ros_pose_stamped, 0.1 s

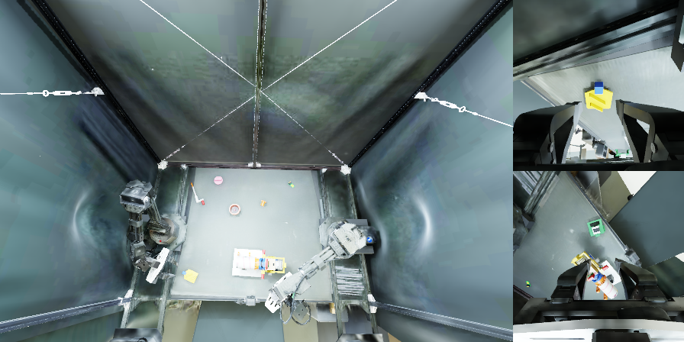R -259 -121 219, -5 -17 -98, -75 66 -8, 47. L -188 385 67, -17 -47 -87, 94 -35 0, 38. Camera -196 16 1252, 43 -2 -90, 1 -100 3
right_pose: {position: {x: -0.2588, y: -0.1212, z: 0.2192}, orientation: {x: 0.406, y: -0.910, z: 0.068, w: 0.058}}
right_gripper: {position: 0.0470}
left_pose: {position: {x: -0.1879, y: 0.3849, z: 0.0672}, orientation: {x: 0.794, y: 0.551, z: -0.211, w: 0.149}}
left_gripper: {position: 0.0384}

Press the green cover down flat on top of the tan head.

right_pose: {position: {x: -0.2687, y: -0.1407, z: 0.1930}, orientation: {x: 0.465, y: -0.877, z: 0.075, w: 0.091}}
right_gripper: {position: 0.0478}
left_pose: {position: {x: -0.1879, y: 0.3849, z: 0.0673}, orientation: {x: 0.794, y: 0.550, z: -0.212, w: 0.149}}
left_gripper: {position: 0.0389}
